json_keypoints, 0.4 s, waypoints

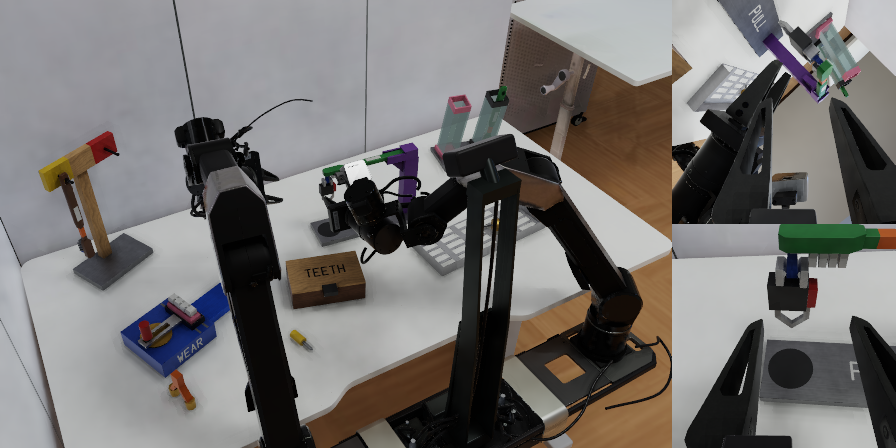R 394 18 128, 97 -7 -22, -7 -100 3, 51. L 401 149 190, 30 -75 -60, 73 -23 65, 35. Camera -504 504 922, 68 -36 -65, -48 -88 -1
{"right": {"points": [277.5, 26.5, 153.8, 396.6, 53.2, 126.4, 392.0, -17.5, 128.8]}, "left": {"points": [365.0, 238.0, 261.4, 420.8, 142.2, 207.8, 380.7, 154.9, 171.9]}}

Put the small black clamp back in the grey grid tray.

{"right": {"points": [279.8, 35.8, 151.3, 400.2, 61.4, 128.6, 394.2, -9.8, 128.8]}, "left": {"points": [364.2, 238.2, 262.3, 420.3, 142.2, 209.0, 379.2, 155.2, 172.4]}}
